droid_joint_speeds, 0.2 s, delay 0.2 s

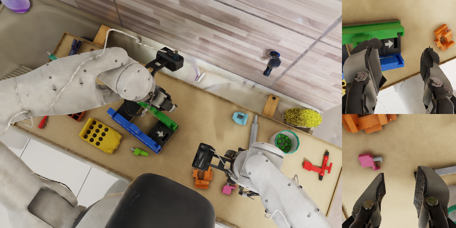R joints -102 58 128 -123 26 -34 54, 300 -141 137, 3 13 -99, 100 5 4, 35. L joints 110 52 -136 -108 -71 25 -56, 375 98 218, 13 -35 -93, -23 -92 32, 43. Camera 189 1 1060, 19 8 -98, 40 -91 0

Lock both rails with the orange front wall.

[-0.18, 0.19, 0.12, 0.00, -0.09, 0.03, -0.10, 0.71, 0.00, 0.00, 0.00, 0.00, 0.00, 0.00, 0.00, 0.63]
